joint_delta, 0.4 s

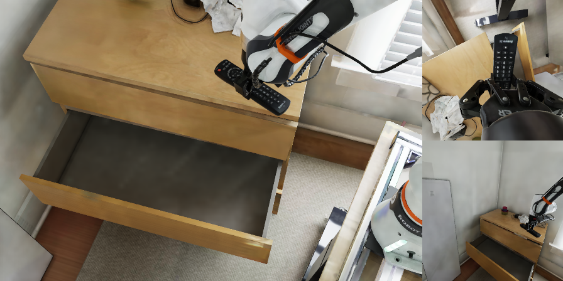R joints -27 8 10 -144 -6 154 -2, 452 -132 74, 1 -1 -100, 18 98 -1, 51. Camera 207 504 963, 25 -44 -86, -87 -50 0

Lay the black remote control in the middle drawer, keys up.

R537492542488507499471460
